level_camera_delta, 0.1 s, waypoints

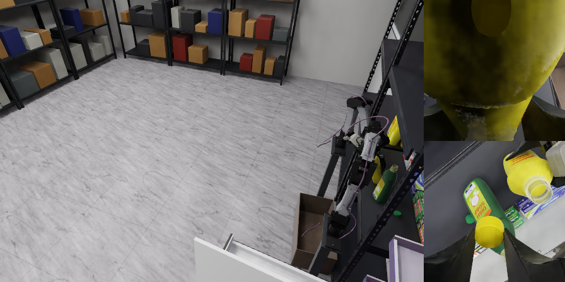R 887 1002 1125, 28 91 31, 73 -41 55, 32. L 1017 1174 1189, -29 32 -90, -81 42 41, 55. Camera 1267, 0 61 79, 100 0 0

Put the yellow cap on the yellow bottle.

R503496516497486498468 L503498500499497499461
